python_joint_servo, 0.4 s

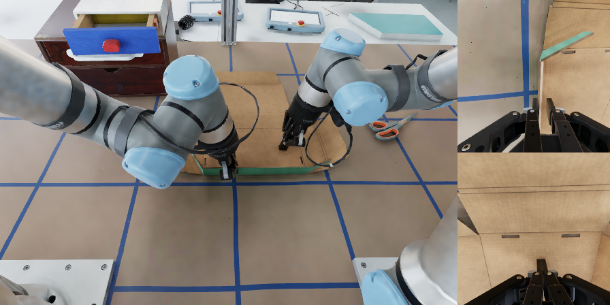R joints 96 -77 130 -146 -78 95, 424 -142 16, 0 21 -98, -100 -2 -1, 0. L joints -119 -100 -136 -16 84 -120, 330 1 45, 19 -25 -95, 98 2 20, 17. Camera -78 32 577, 65 -3 -76, -2 -100 2
right.servo_j([1.673, -1.336, 2.261, -2.546, -1.370, 1.658])
right.gripper.move(0.000)
left.servo_j([-2.076, -1.744, -2.375, -0.287, 1.458, -2.097])
left.gripper.move(0.017)

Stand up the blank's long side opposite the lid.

right.servo_j([1.674, -1.332, 2.260, -2.544, -1.371, 1.659])
left.servo_j([-2.010, -1.739, -2.267, -0.568, 1.355, -2.059])
left.gripper.move(0.003)
